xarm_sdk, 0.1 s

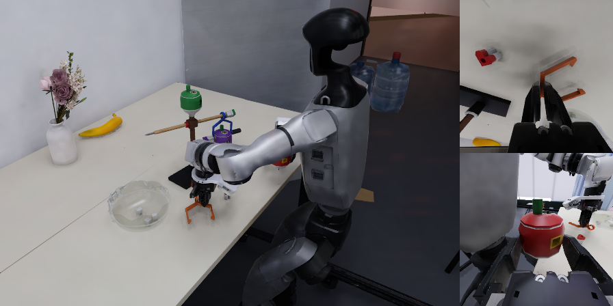R 140 -18 93, -37 93 -4, 93 37 2, 60. L 245 205 34, 7 -7 -100, -27 96 -8, 6. Camera -264 889 718, 46 -72 -52, -84 -54 0
right.set_servo_cartesian([139.7, -18.3, 93.1, 158.5, -87.5, 133.2])
right.set_gripper_position(596)
left.set_servo_cartesian([245.4, 204.6, 33.6, -175.2, 3.1, -164.0])
left.set_gripper_position(55)

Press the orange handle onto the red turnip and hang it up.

right.set_servo_cartesian([144.1, -15.9, 131.7, 174.6, -89.0, 118.5])
right.set_gripper_position(448)
left.set_servo_cartesian([238.0, 187.5, 63.3, -168.0, 2.1, -167.8])
left.set_gripper_position(0)
